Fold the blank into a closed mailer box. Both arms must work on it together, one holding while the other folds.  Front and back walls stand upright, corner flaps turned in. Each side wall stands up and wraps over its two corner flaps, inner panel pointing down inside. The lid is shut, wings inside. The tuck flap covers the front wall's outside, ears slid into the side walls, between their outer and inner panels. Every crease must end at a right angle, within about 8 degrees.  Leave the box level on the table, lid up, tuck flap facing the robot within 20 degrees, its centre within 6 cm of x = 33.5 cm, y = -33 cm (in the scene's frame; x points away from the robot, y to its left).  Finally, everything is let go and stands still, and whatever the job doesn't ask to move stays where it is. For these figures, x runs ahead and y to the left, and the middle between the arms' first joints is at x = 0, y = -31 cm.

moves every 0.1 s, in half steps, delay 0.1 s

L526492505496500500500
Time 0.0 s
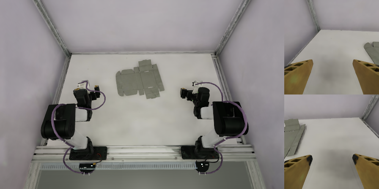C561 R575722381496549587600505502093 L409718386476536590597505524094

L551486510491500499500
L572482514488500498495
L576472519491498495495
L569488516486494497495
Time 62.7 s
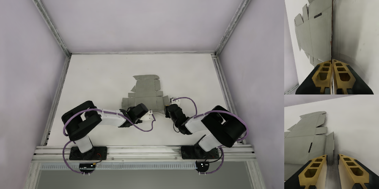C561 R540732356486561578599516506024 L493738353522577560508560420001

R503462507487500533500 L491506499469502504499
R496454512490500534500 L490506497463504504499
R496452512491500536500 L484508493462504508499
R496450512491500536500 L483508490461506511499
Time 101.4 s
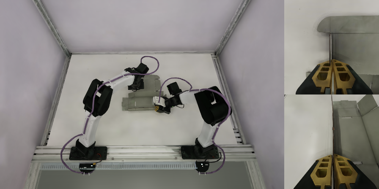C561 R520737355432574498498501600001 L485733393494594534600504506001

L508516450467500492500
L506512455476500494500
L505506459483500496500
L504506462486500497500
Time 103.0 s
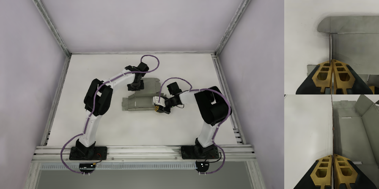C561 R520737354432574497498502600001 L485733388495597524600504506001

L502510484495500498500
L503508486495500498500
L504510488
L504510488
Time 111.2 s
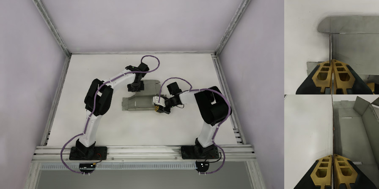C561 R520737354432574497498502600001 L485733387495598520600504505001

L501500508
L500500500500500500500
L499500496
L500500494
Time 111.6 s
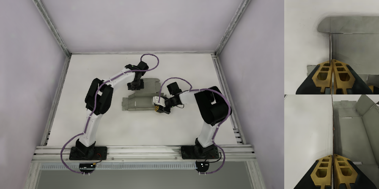C561 R520737354432574497498502600001 L485733389496598522600503505001

L500500494
L500500494
L500500494
L500498494
L500500494
L500500494
L500500494
L500500494
L500500494
L498500494
L498500494
L500498494
L501494491501500497500
L503488492505500496500
L506482493507500495500
L509478494506500493500
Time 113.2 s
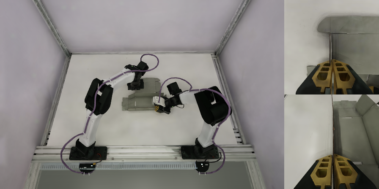C561 R520737354432574497498502600001 L485733390496597523600503506001

L514474497508500493500
L510480494504500494500
L507486491500500496500
L506490487497500499500
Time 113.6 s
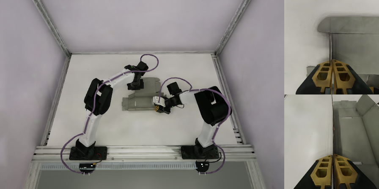C561 R520737354432574497498502600001 L485733390496597524600502506001

L502496484496500500500
L500500483492500501500
L499502481492500501500
L499500481492500501500
L499500481492500501500
L499500481492500501500
L499500481492500501500
L499500481492500501500
L500500483492500501500
L500500485494500500500
L500500485494500500500
L501500487
L501500487
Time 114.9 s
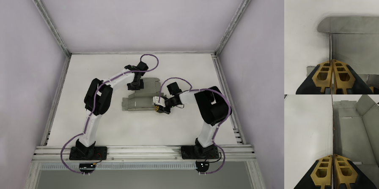C561 R520737354432574497498503600001 L485733390496597524600502506001

L501500487
L501500487
L501500487
L500500489
L501500491
L500500494
hold
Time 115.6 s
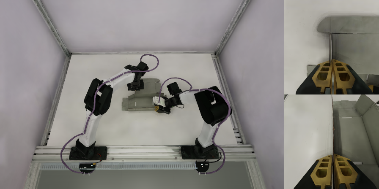C561 R520737354432574497498503600001 L485733388496597522600503506001

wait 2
L501500497
L500500494
L501500491
L500500489
L501500491
L501500491
L501500491
L501500491
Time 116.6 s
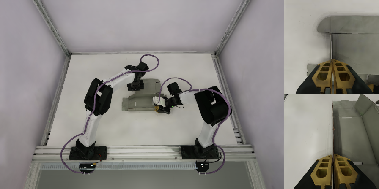C561 R520737354432574497498503600001 L485733388496598521600503506001

L500500494
L500500496
L500500496
L500500496
L500500496
L500500496
L500500496
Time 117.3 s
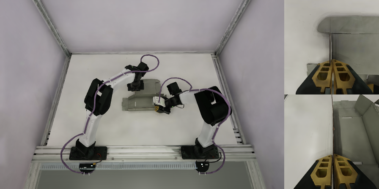C561 R520737354432574497498503600001 L485733387496598521600503506001

hold
hold
L499498507
L499498509
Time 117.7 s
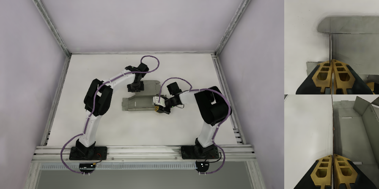C561 R520737354432574497498503600001 L485733385496598520600503505001

L499498509
L499498509
L499498513
L498498518
L498498518
L498498518
L498498518
L498498518
L498498518
L498498518
L498498518
L498498518
L500498517
L500498517
L498498518
L500498517
L500498517
L498498518
L500498517
L500498517
L500498517
L500498517
L498498518
L500498517
L501498514
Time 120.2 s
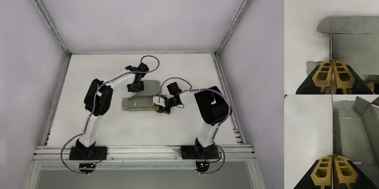C561 R520737354432574497498502600001 L485733385496598519600503505001

L503498512
L503498514
L503498512
L503498514
L503498514
L503498514
L503498512
L503498512
L503498512
L503498512
L503498514
L504496516
L504496516
L503498514
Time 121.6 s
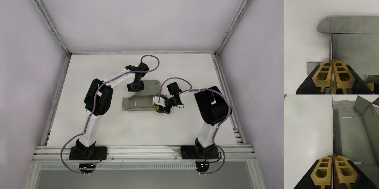C561 R520737354432574497498502600001 L485733386496598519600503505001

L502498510
L501498508
L501498508
L501498508
L502498510
L501498508
L501498508
L501498508
L501498508
L503498507
L503498507
L503498507
L503498507
L503498507503500501535
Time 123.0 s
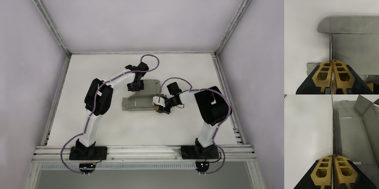C561 R520737354432574497498502600001 L485733387496598520600503506001

L502498506503500501535
L497500503503500501523
L491502493
L487504490496500506500
